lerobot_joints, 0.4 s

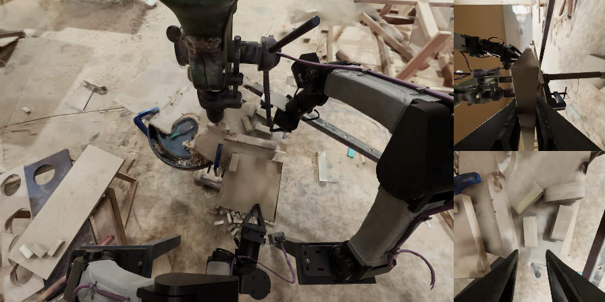R joints 11 124 92 -53 -20 -52, 407 -174 57, 1 35 -94, 89 -42 -15, 40. L joints -94 146 54 79 -79 78, 136 -96 27, 97 -25 -4, -4 2 -100, 18. Camera 107 -3 612, 35 -1 -94, -1 -100 1
{"right_j1.pos": 10.6, "right_j2.pos": 124.3, "right_j3.pos": 92.0, "right_j4.pos": -53.4, "right_j5.pos": -20.1, "right_j6.pos": -51.8, "right_grip.pos": 45, "left_j1.pos": -94.2, "left_j2.pos": 146.1, "left_j3.pos": 54.4, "left_j4.pos": 78.9, "left_j5.pos": -79.3, "left_j6.pos": 77.6, "left_grip.pos": 20}

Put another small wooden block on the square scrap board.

{"right_j1.pos": 11.0, "right_j2.pos": 125.6, "right_j3.pos": 94.6, "right_j4.pos": -54.7, "right_j5.pos": -23.4, "right_j6.pos": -54.1, "right_grip.pos": 44, "left_j1.pos": -94.2, "left_j2.pos": 146.1, "left_j3.pos": 54.4, "left_j4.pos": 78.9, "left_j5.pos": -79.3, "left_j6.pos": 77.6, "left_grip.pos": 0}
